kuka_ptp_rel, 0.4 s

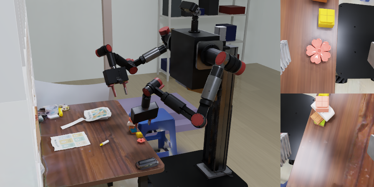R joints 154 -86 -107 -66 56 119 -68, 416 -127 218, -12 48 -87, 97 25 1, 70. L joints -118 -77 138 -105 -54 91 27, 368 132 116, -11 -50 -86, -99 -2 13, 69. Camera 946 1676 904, -32 -88 -34, -94 34 0

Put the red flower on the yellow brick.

R: GRIP(69.6)
L: PTP_REL {A1 -2.16, A2 -13.73, A3 14.63, A4 15.02, A5 20.81, A6 9.02, A7 -19.10}
L: GRIP(68.7)
